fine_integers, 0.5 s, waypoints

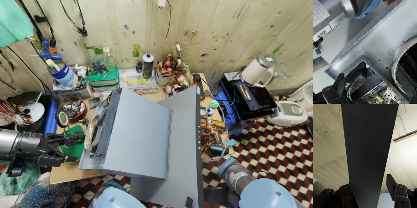R 60 -20 355, 84 -40 37, 16 83 54, 51. L 285 368 377, -14 -83 -54, 76 26 -59, 87. Camera 122 165 979, 46 -16 -87, -17 -98 9
5959,-1982,35534,6063,10334,1533,5115,28531,36799,37651,11603,22414,-13146,8724

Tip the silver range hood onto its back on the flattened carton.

5916,-1045,34306,6306,10258,1407,5065,28562,36868,37578,11578,22408,-13182,8723
